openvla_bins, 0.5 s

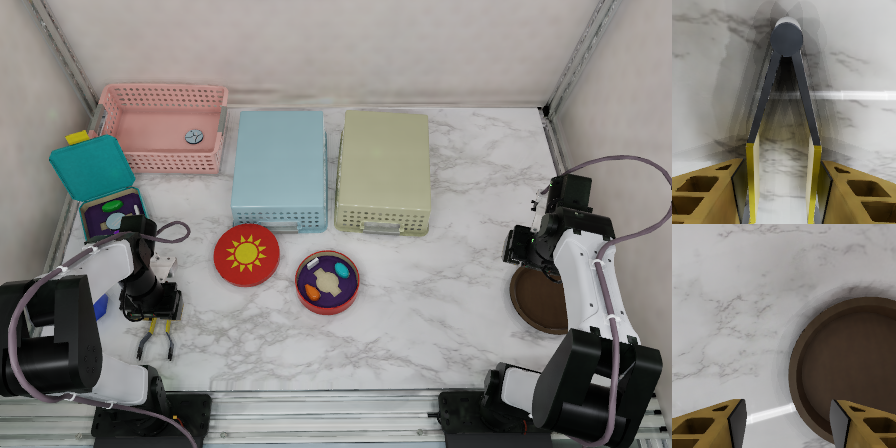R 358 62 948, 7 21 98, 97 23 -12, 45. L -344 181 997, -1 56 83, 100 1 1, 36. Camera 969, 1 -51 -86

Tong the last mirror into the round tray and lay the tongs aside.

128 128 128 128 128 128 124 128 128 128 129 128 126 138
